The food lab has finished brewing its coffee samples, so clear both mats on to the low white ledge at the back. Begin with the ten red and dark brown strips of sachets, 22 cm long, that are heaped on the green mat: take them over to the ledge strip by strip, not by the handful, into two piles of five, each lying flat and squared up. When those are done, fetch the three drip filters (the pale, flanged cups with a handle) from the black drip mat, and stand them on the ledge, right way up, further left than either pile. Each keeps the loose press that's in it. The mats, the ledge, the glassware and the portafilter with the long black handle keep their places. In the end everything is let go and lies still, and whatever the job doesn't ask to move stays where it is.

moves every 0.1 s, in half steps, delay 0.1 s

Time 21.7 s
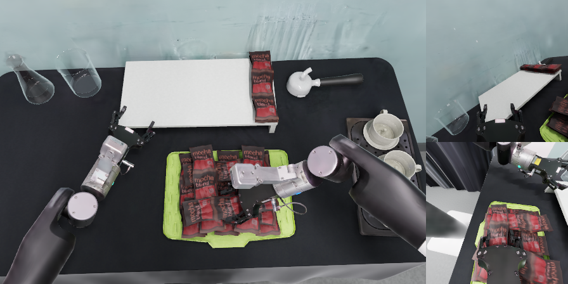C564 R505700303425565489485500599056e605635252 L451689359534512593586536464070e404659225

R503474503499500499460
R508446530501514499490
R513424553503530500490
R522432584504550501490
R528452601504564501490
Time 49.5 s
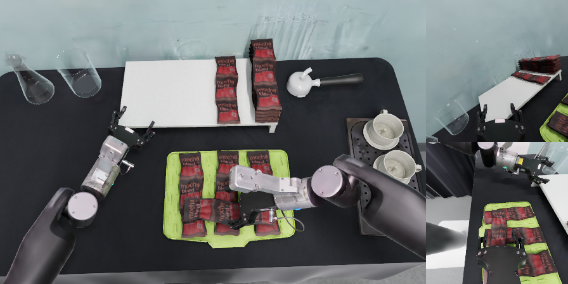C564 R505697302425566506508500600069e611631247 L451689359534512593586536464070e404659225

hold
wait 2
R499520499
R499540501
R501552501
R501550501
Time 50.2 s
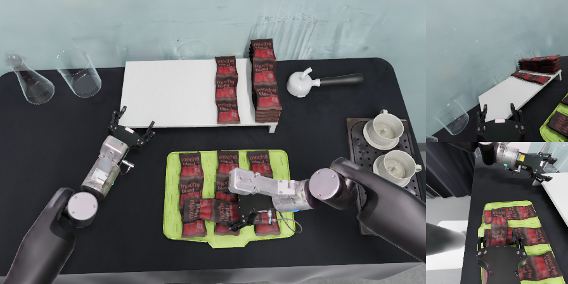C564 R504703302425566506508500600069e610633247 L451689359534512593586536464070e404659225

R503534500
R503520500
R501510501
R501508501
R503506500500500500460
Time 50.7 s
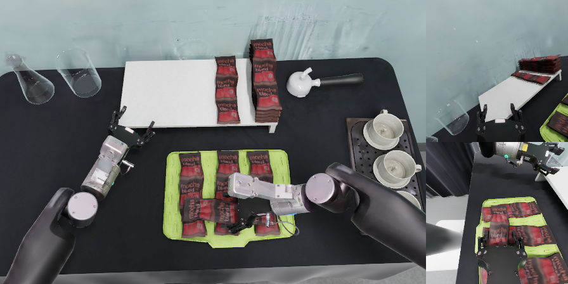C564 R504707302425566506508501600069e609635248 L451689359534512593586536464070e404659225

R504508501500500500460
R504508501500500500460
R504508501501500499460
R504492501500500497460
R504476501500500497460
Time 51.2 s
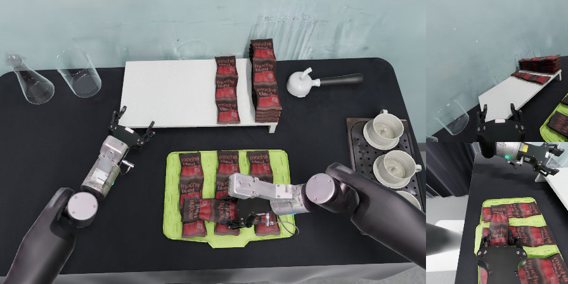C564 R504707302425566505507500600051e609635247 L451689359534512593586536464070e404659225

R503442523500514500490
R501414545501528501490
R501420583504546501490
R501438612503562500490
R499466612501568501490
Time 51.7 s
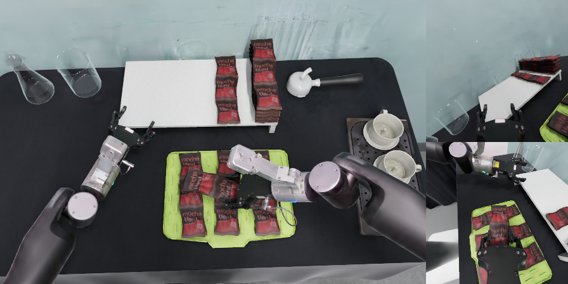C564 R506692319432567530541500591051e608636247 L451689359534512593586536464070e404659225

R493482606501568501490
R491496599500568503490e422582509
R490498601499570504490e398590511
R488504602497570506490
R486502605499570504490
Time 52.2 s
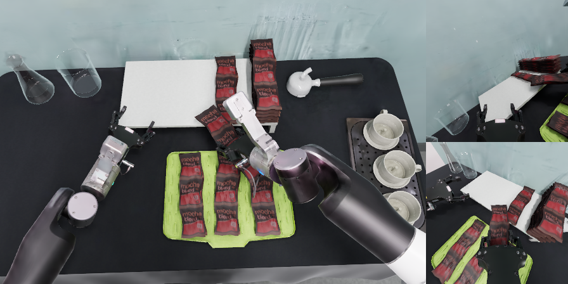C564 R507690348466566567588498547051e589649252 L451689359534512593586536464070e404659225

R489500616499568504490
R486500625499564504490
R493494629500544503490
R493490623500522503490
R508488596501510499490
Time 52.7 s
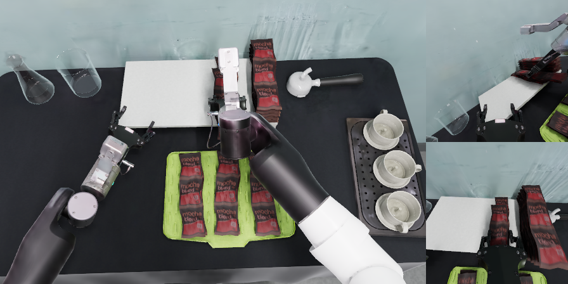C564 R507691378497566575600501503051e558649263 L451689359534512593586536464070e404659225

R510488568
R505492532
R506494511
hold
hold
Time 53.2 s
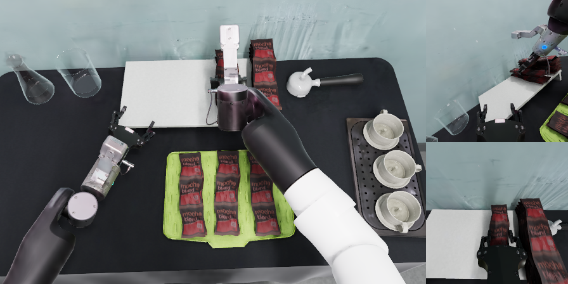C564 R508690387499566575600500501051e551641270 L451689359534512593586536464070e404659225

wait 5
R500510500
R500522500
R500522497
R500514497
R499508499499500501515
R500506497500500500515
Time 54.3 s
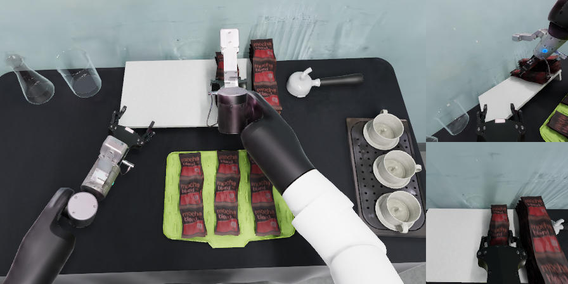C564 R508693387499566575600500501053e551641270 L451689359534512593586536464070e404659225

R501502499500500500512e509494505
Re509494505
R506484503
R500472500
R488462486
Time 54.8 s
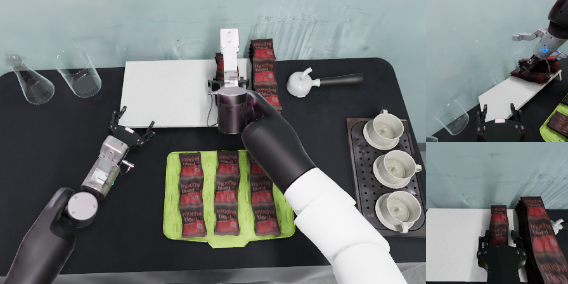C564 R508691386499566575600499501065e553641269 L451689359534512593586536464070e404659225

R485458472
R487480432
R493500400499502501500
R495526374497502503505e558568442
R495536366497500503505e556564435
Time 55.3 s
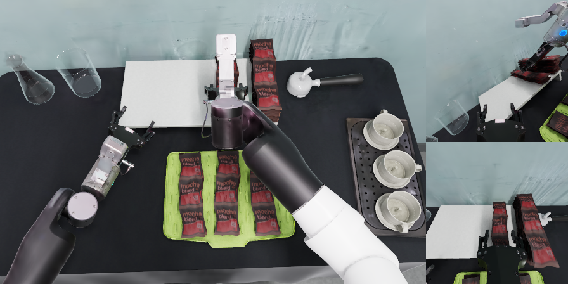C564 R506684369501565576600500498066e560650262 L451689359534512593586536464070e404659225

R499546364497500500500
R498554363496502502500
R496558361
R495558363496500499500
R497554370e512548404
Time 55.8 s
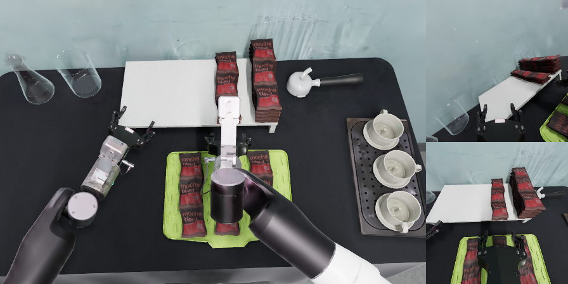C564 R507693338504564577600500495069e569664244 L451689359534512593586536464070e404659225

R493552377494500500500e504544397
R495546404493500504500
R491532431494498503500
R496518463e496510463
R491512480e491508478
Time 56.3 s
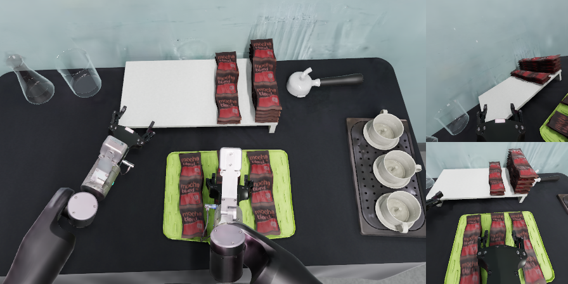C564 R508700320505564576600499494069e571670228 L451689359534512593586536464070e404659225

R491510486
R493506490
R494506492
R494506492
R496506493
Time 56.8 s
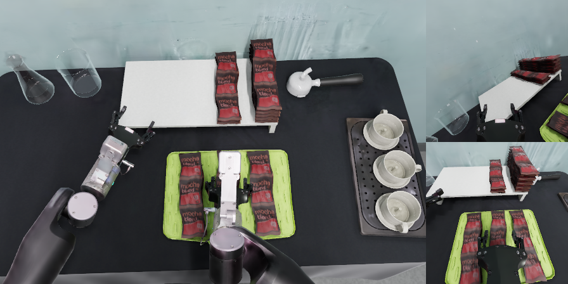C564 R507701319504565576600500495069e570671226 L451689359534512593586536464070e404659225

R496504496
hold
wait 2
R501522501
R502544504
R504552501
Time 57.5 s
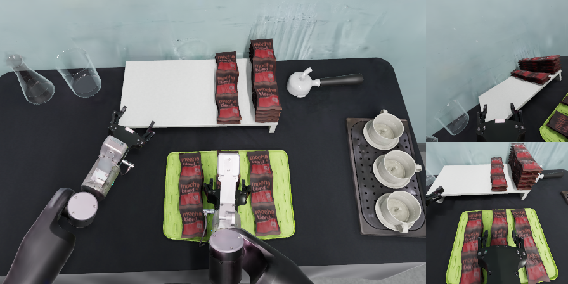C564 R506705319503565576600501495069e570671225 L451689359534512593586536464070e404659225

R504550498e488508469
R501534499e482510467
R500524494
R500508500
R501504501
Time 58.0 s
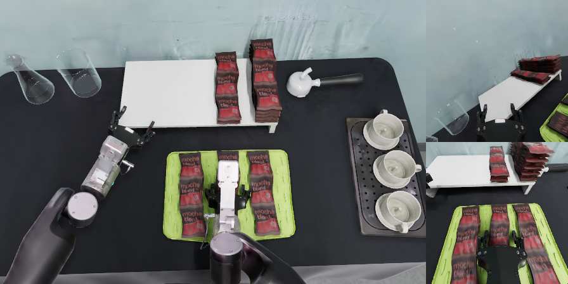C564 R507712318504566575600500495069e568672221 L451689359534512593586536464070e404659225

R500502500500498500460e490504482
R500504500500498500460e487506479
R500506497499502501460
R500504497499502501460
R500490497499500501460
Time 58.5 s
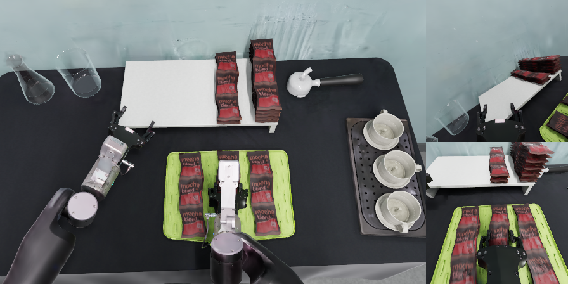C564 R507712319503565576600500495056e566673220 L451689359534512593586536464070e404659225

R500476497497500500460
R500438500
R497406503
R495390514504498504490e457504493
R496392521e443504493
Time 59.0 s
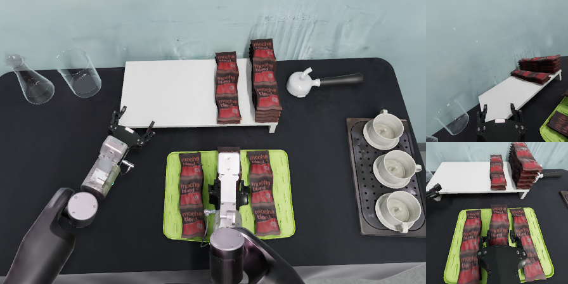C564 R507696319503566575600498497056e563673221 L451689359534512593586536464070e404659225

R497426547
R495454575502500504490
R500476610503498500490
R501486630
R504490641501498499490
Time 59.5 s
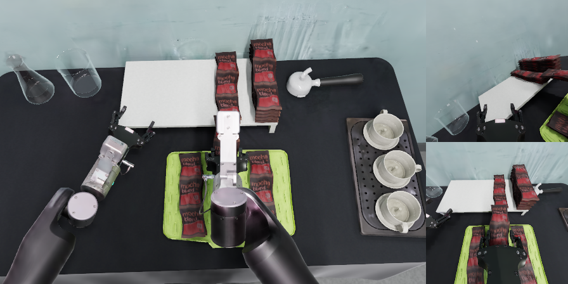C564 R506687339501566575600500499056e555669233 L451689359534512593586536464070e404659225

R502488643
R507486644
R506486641503498500490e501420612
R509484633e501412603
R519484628
